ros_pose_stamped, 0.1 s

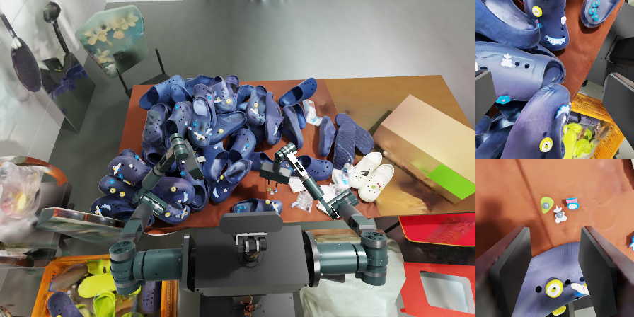R 476 -163 119, 1 0 -100, -35 -94 -1, 32. L 441 206 351, 6 -15 -99, -93 -37 0, 78. Camera -170 33 1459, 52 -1 -86, -3 -100 -1
right_pose: {position: {x: 0.4758, y: -0.1628, z: 0.1190}, orientation: {x: -0.984, y: 0.180, z: -0.006, w: 0.002}}
right_gripper: {position: 0.0323}
left_pose: {position: {x: 0.4411, y: 0.2062, z: 0.3510}, orientation: {x: 0.823, y: -0.562, z: 0.068, w: 0.045}}
left_gripper: {position: 0.0782}

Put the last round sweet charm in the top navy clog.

right_pose: {position: {x: 0.4901, y: -0.1947, z: 0.0804}, orientation: {x: -0.979, y: 0.203, z: -0.006, w: 0.001}}
right_gripper: {position: 0.0326}
left_pose: {position: {x: 0.4411, y: 0.2062, z: 0.3509}, orientation: {x: 0.823, y: -0.562, z: 0.067, w: 0.045}}
